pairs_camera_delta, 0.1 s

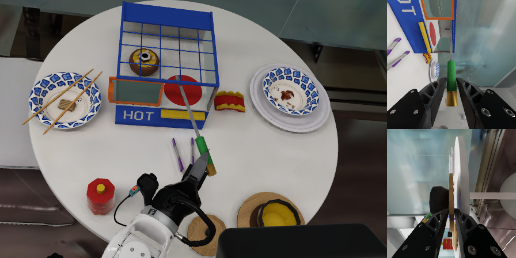R 204 290 865, -24 -84 48, -18 52 83, 8. L 26 57 783, 45 -71 54, 19 -51 -84, 18. Camera 856, 19 -52 -83

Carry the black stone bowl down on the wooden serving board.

R: position x=-2 y=+6 z=+12 rotation rx=+0.4 ry=-0.1 rz=+0.3 grip=-8 | L: position x=-3 y=-25 z=+16 rotation rx=+0.9 ry=-2.4 rz=-3.7 grip=-18
